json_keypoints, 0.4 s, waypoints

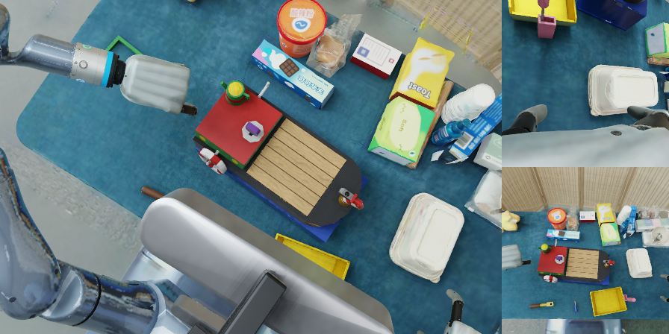R 312 -378 149, 31 46 -83, 91 11 40, 97, tips -21 77 139, -27 160 136, -31 81 85, -49 78 81, -63 79 64. L 347 286 286, -8 -4 -100, 26 -97 1, 44, tips 19 93 125, 36 131 136, 29 80 71, 47 78 67, 63 84 55. Camera 216 14 1083, 14 10 -99, 58 -82 0
{"right": {"points": [275.7, -433.0, 249.5, 259.1, -384.3, 126.3, 365.7, -371.2, 172.7], "thumb": [-20.9, 76.9, 139.2], "index": [-27.0, 159.8, 135.6], "middle": [-31.0, 81.3, 84.9], "ring": [-49.3, 78.2, 81.0], "little": [-63.0, 79.4, 64.2]}, "left": {"points": [356.4, 290.4, 405.7, 354.8, 255.1, 286.6, 338.4, 316.9, 285.7], "thumb": [18.7, 93.3, 125.2], "index": [35.9, 131.3, 136.2], "middle": [29.4, 80.2, 71.4], "ring": [47.4, 78.3, 66.7], "little": [62.7, 83.8, 54.8]}}

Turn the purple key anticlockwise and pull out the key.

{"left": {"points": [366.9, 215.1, 383.1, 378.3, 180.6, 264.0, 370.4, 246.8, 262.7], "thumb": [18.8, 93.2, 125.3], "index": [35.9, 131.7, 136.2]}}
